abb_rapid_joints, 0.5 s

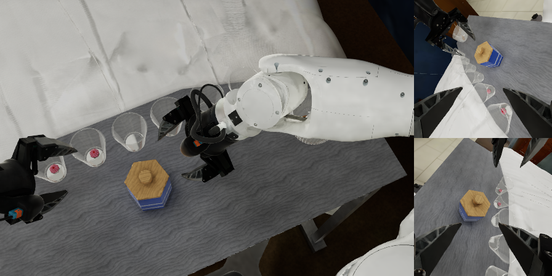R joints 0 -21 -17 -120 29 14 38, 356 -89 106, 15 61 -78, 93 18 32, 81. L joints -16 -22 32 -110 -11 -25 -34, 394 104 140, 13 -69 -71, -52 56 -64, 80. Camera 51 -10 967, 34 -15 -93, -41 -91 0
T_ROB_R: MoveAbsJ [-0.5,-21.3,-17.0,-120.1,29.3,13.9,38.3], vmax, fine, tool0;
T_ROB_R: g_MoveTo 81.2;
T_ROB_L: MoveAbsJ [-15.8,-22.1,31.5,-109.9,-10.7,-25.5,-34.2], vmax, fine, tool0;
T_ROB_L: g_MoveTo 80.4;

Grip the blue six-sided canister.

T_ROB_R: MoveAbsJ [-4.4,-17.3,-15.7,-123.6,47.0,22.4,29.5], vmax, fine, tool0;
T_ROB_R: g_MoveTo 81.4;
T_ROB_L: MoveAbsJ [-17.6,-19.2,31.6,-116.9,-26.9,-6.2,-37.9], vmax, fine, tool0;
T_ROB_L: g_MoveTo 81.2;
